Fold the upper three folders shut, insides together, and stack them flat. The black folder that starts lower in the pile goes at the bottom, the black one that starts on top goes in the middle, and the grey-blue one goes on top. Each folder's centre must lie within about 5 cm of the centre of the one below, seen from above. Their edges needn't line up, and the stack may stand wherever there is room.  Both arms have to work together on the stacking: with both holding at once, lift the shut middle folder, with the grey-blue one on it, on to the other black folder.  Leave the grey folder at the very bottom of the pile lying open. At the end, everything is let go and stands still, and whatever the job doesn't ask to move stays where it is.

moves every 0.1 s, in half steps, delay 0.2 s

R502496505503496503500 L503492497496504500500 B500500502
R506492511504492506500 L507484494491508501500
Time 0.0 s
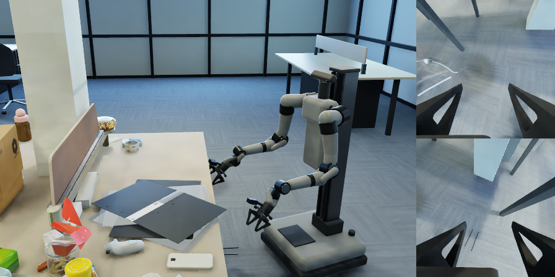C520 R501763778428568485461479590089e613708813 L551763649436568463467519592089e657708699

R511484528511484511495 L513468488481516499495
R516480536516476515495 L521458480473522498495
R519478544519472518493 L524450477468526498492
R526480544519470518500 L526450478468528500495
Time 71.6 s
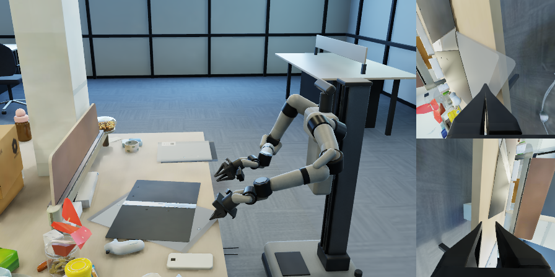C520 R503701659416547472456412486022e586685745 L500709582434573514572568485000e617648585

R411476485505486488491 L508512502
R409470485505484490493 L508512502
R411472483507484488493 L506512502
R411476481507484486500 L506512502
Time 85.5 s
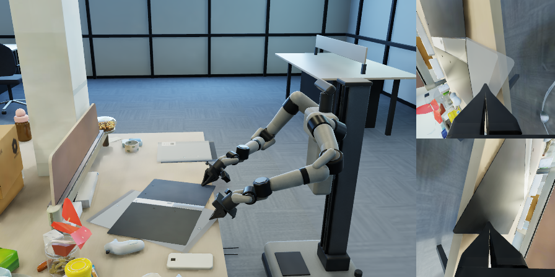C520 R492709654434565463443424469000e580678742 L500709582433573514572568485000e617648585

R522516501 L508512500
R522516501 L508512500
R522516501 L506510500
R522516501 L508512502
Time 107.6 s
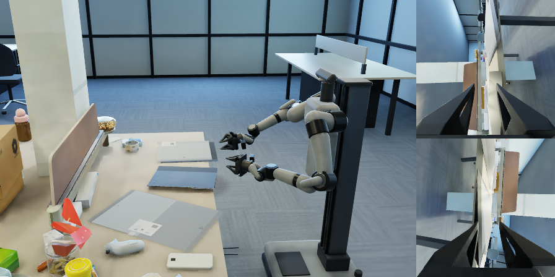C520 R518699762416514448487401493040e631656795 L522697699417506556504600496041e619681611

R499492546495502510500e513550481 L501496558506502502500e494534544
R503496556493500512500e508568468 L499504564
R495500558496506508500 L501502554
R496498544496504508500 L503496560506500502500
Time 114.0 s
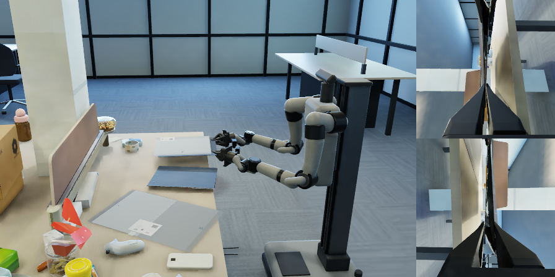C520 R504693757411501455499400500018e623697750 L505692719420500560501600501003e610690635

R501492438 L497496440500504500498
R500494456 L498496460
R499492480 L499496482
R497492490 L498494494
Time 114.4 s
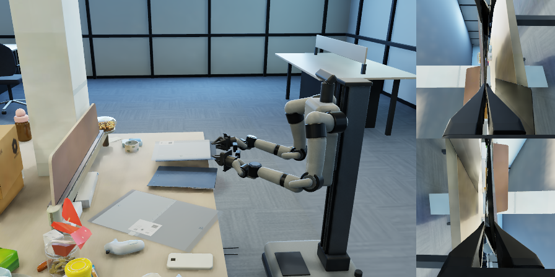C520 R504693743410501456498400501018e626700741 L505692705421501562502600500003e612688625

R496494496
R496494496
R496494496
R496494496
R496494498
R498496498
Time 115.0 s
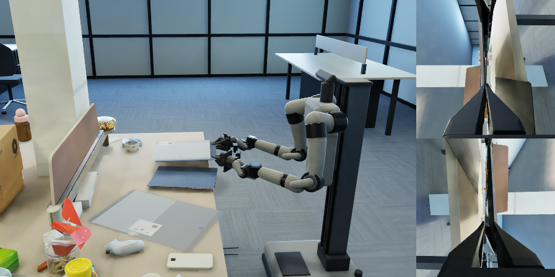C520 R504692742410501457498400501018e626701740 L505692704421501562501600500003e613688624

hold
hold
L502504500
hold
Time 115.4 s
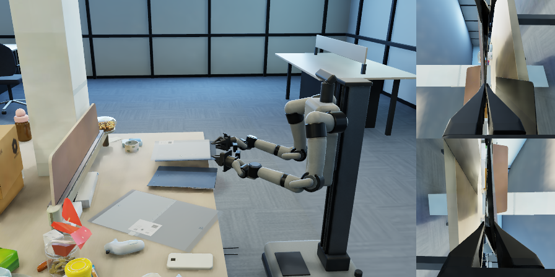C520 R504691742410501457499400500018e626701739 L504691704421500562501600501003e612688623

hold
B500505499
B500510500
B500515500
B500518500
B500520500
B500520500
B500520500
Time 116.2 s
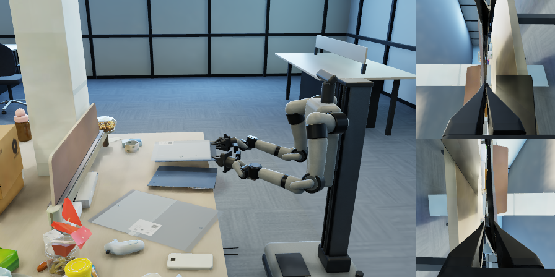C520 R504691739410501457499400500018e626701736 L505691700421500562501600501003e613688620

B500520500
B500520500
B501520500
B501520500
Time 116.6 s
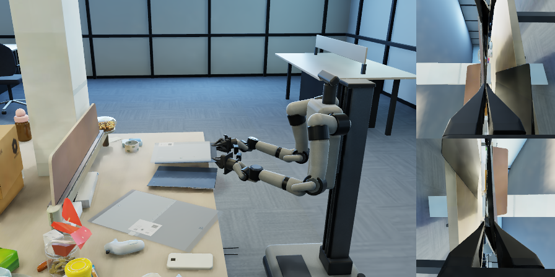C520 R505691733410501457499400500018e627701731 L505691695421500562501600501003e613688615

B501519500
B500519500
B500519500
B500519500
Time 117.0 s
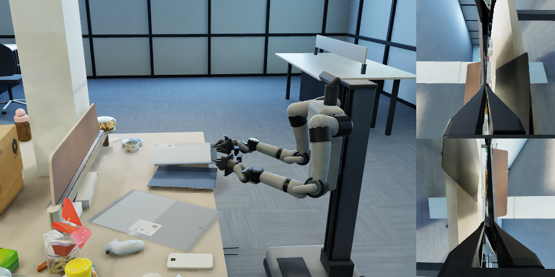C520 R505691728410501457499400500018e627701726 L505691690421500562501600501003e613688610

B500520500
B500520500
B500520500
B500520500
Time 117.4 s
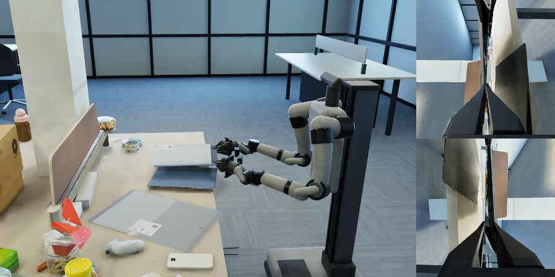C520 R505691723410501457499400500018e627701721 L506691685421500562501600501003e614688605

B501520500
B501520500
B501520500
B500519500
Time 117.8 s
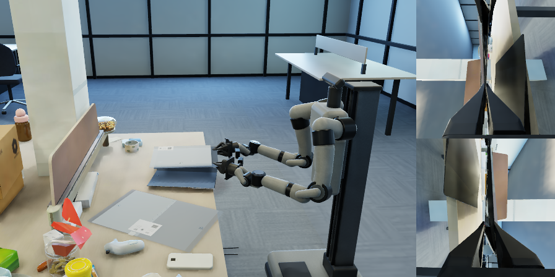C520 R505691718410501457499400500018e628701716 L506691680421500562501600501003e614688600

B500519500
B500519500
B500514500
B500510500
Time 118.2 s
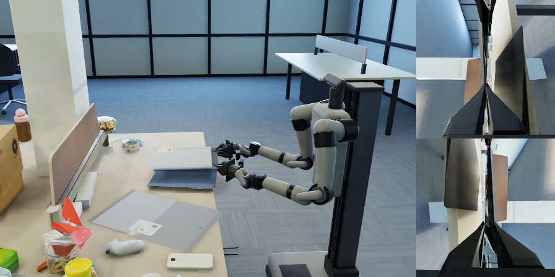C520 R506691713410501457499400500018e628701711 L506691675421500562501600501003e614688595

B501505500
hold
hold
hold
